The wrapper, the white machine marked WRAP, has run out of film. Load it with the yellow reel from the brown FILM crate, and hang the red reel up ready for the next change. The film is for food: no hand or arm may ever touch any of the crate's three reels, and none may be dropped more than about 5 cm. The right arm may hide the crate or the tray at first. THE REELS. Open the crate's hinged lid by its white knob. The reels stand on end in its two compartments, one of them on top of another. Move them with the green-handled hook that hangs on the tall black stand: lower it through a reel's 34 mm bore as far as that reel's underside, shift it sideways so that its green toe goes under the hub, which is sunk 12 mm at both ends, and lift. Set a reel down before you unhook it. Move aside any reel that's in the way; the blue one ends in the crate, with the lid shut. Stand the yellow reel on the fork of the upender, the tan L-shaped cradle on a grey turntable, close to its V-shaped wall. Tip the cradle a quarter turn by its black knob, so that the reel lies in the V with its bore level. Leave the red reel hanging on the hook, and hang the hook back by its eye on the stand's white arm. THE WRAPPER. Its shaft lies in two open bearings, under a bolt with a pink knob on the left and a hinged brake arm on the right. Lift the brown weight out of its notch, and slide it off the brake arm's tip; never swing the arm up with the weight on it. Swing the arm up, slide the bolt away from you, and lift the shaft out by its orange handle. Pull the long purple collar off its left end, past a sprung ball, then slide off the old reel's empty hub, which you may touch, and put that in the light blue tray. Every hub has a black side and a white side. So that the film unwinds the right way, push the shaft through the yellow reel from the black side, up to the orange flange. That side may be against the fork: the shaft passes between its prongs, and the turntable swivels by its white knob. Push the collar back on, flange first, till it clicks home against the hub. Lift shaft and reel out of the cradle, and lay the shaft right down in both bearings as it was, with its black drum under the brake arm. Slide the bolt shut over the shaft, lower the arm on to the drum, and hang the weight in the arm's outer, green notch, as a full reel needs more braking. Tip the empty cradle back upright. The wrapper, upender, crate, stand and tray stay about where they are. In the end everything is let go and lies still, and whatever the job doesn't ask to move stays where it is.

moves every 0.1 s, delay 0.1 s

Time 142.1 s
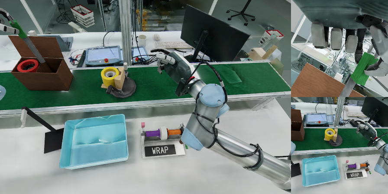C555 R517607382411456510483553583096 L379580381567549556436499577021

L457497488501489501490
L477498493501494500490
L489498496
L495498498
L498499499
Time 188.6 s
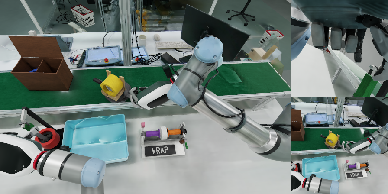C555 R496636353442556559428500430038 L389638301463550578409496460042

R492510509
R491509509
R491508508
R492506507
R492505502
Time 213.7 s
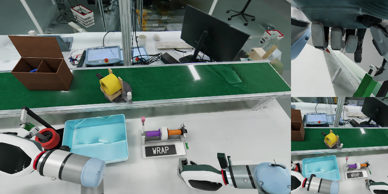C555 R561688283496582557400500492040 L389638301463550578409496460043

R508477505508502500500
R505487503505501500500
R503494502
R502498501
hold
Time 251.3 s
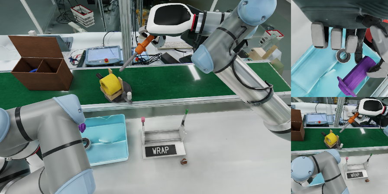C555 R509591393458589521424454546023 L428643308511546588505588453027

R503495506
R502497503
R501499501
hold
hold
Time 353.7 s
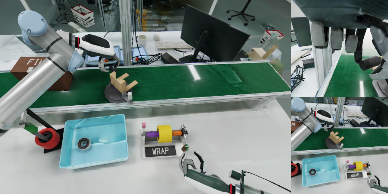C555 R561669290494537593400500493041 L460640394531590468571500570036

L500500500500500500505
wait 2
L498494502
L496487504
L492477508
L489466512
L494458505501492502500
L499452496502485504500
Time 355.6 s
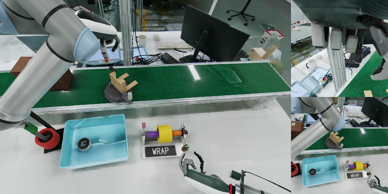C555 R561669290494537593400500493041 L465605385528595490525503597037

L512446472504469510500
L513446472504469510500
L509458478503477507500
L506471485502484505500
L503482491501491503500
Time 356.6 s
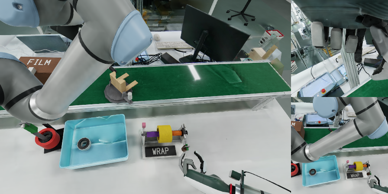C555 R561669290494537593400500493041 L470587376519598503488499599037

hold
hold
hold
hold
hold
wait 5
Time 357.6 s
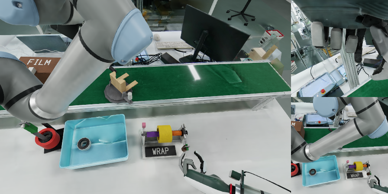C555 R561669290494537593400500493041 L470587376519598503489500599037

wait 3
L500502499
L499508497498497499500
L498516495496494497500
L498527491493489495500
L497538488491485493500
L495548485489480492500
L493557481488476490500
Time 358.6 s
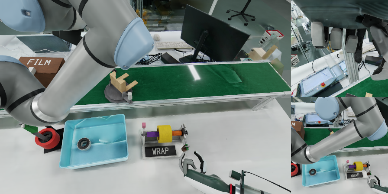C555 R561669290494537593400500493041 L469592374522597500481505598037

L492564478488473490500
L490569476488470489500
L488572474489467490500
L486574472491465491500
L483574471493464492500
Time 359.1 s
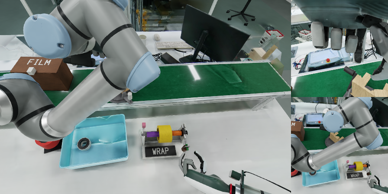C555 R561669290494537593400500493041 L466611368534594496455520587037

L481572471496464493500
L480568471499465495500
L479564472502466497500
L479558473505468498500
L480552475508471499500
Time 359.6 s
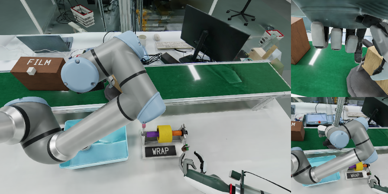C555 R561669290494537593400500493041 L460632359540591506428527564038

L482546476511474500500
L485539479513478501500
L489533481514482502500
L493527483515485502500
L497522485515489502500
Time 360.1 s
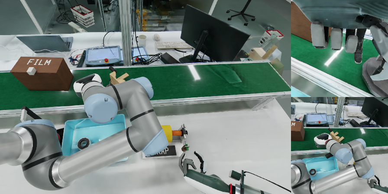C555 R561669290494537593400500493042 L455646353536590527413521545038

L501517486515492502500
L505514488514495502500
L507511489513497501500
L508508491511499501500
L508506493509500500500
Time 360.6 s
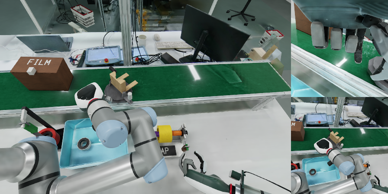C555 R561669290494537593400500493042 L455651349531585543409513540038

L507504495506500500500
L505503496504500500500
L504502498
L502502498
L502502499
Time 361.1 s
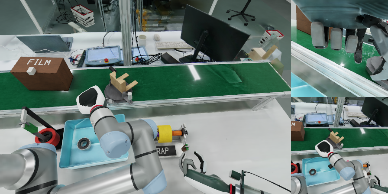C555 R561669290494537593400500493042 L457652347531582548409510541038

L501501499
hold
hold
hold
hold
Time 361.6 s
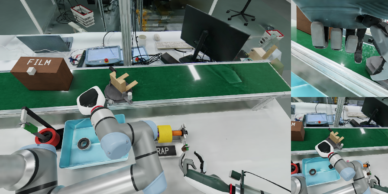C555 R561669290494537593400500493042 L457652347531582549409510541038

L501505503500500500485
L502511506500500500485
L503513507500500500492
L504514509
L505514509
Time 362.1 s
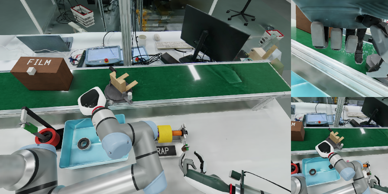C555 R561669290494537593400500493042 L457655348530582549409510541025

L506510510
L506507511
L508504513
L509502515
L510500516
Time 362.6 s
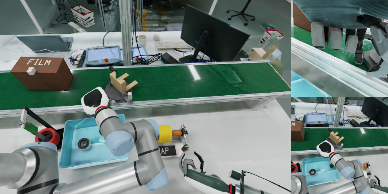C555 R561669290494537593400500493042 L459658351530582549409509541025

L511500517
L511499518
L511499519
L511498519
L500500500
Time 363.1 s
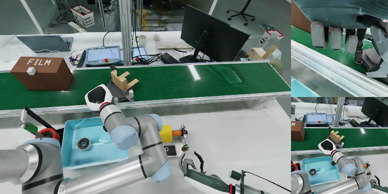C555 R561669290494537593400500493042 L462658355530582548409509541025

L500500500500500500500
L496500493
L496500493
L496500495
L498500497
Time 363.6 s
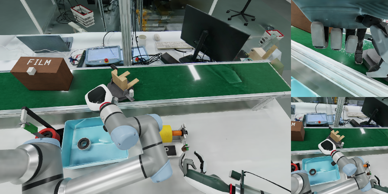C555 R561669290494537593400500493042 L461658354530582548409509541025

L499500498
hold
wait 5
L497498503
L494497505
L491497507500500499500
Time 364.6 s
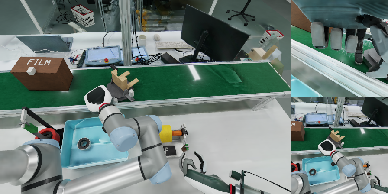C555 R561669290494537593400500493042 L461658354530582548409509541025

L489496509
L491497508
L494497507
L497498506
L500499505
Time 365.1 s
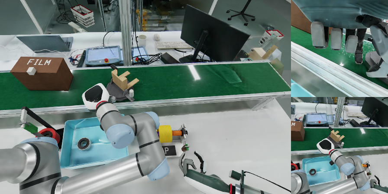C555 R561669290494537593400500493042 L459657356531582548409510541025

L501499505
L503499505
L503499505
L504499505
L504499505
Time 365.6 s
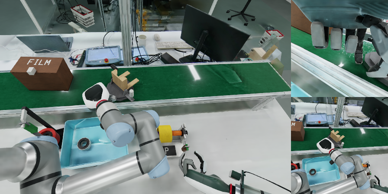C555 R561669290494537593400500493042 L459657357531582548409510541025

L504499506
L504499506
L504499506
L504500505
L504500505
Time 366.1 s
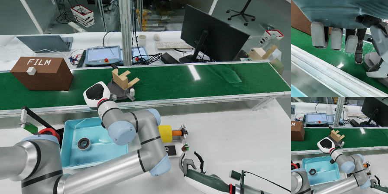C555 R561669290494537593400500493042 L460657358531582548409510541025

L504500505
L504500504
L503500504
L503500504
L503500504
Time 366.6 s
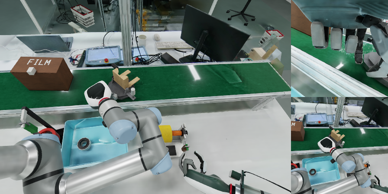C555 R561669290494537593400500493042 L461657359531582548409510541025

L503500504
L503500504
L503500504
L503500504
L503500504
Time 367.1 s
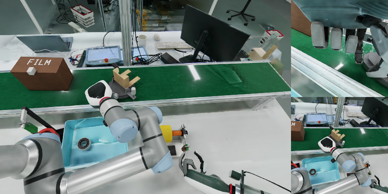C555 R561669290494537593400500493042 L461657360531582548409510541025

L503500504
L503500504
L503500504
L503500504
L503500503
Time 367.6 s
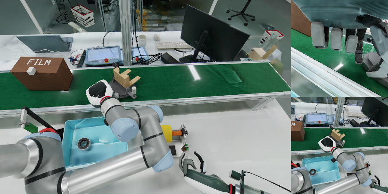C555 R561669290494537593400500493042 L462657360531582548409510541025

L502500502
L502501502
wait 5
L498498498
L495496495
L492483490500500499517
L488471486500500500517
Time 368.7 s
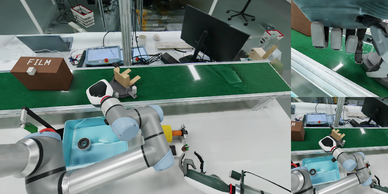C555 R561669290494537593400500493042 L462656361531582548409510541026

L480466483500500500512
L472465481500500500506
L465466479500500500505
L461467479
L458468478
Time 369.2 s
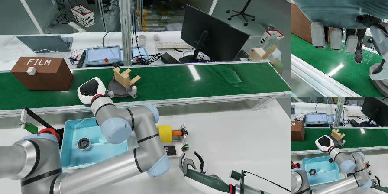C555 R561669290494537593400500493042 L456647355531582548409510541035

L457468479
L456468479
L455468479
L466476484
L476484489
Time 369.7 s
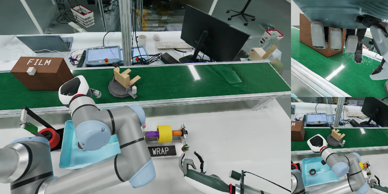C555 R561669290494537593400500493042 L443637349531582548409510541035

L486491494
L492495497
L496498499
L498499500
hold
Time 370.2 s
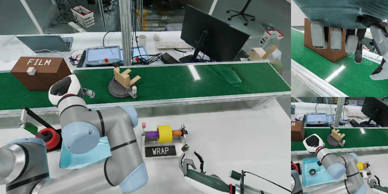C555 R561669290494537593400500493042 L439634347531582548409510541035

hold
hold
hold
hold
hold
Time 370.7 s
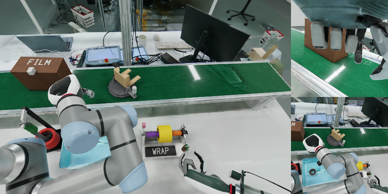C555 R561669290494537593400500493042 L438634347531582548409510541035

hold
hold
hold
hold
hold
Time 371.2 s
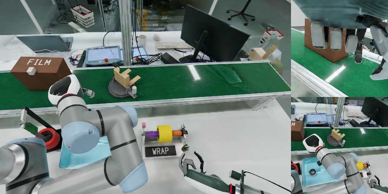C555 R561669290494537593400500493042 L438634347531582548409510541035

hold
hold
hold
hold
hold
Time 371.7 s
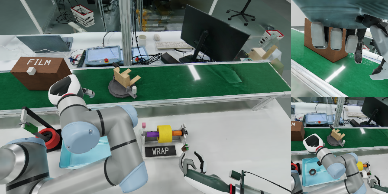C555 R561669290494537593400500493042 L439634347531582548409510541035

done
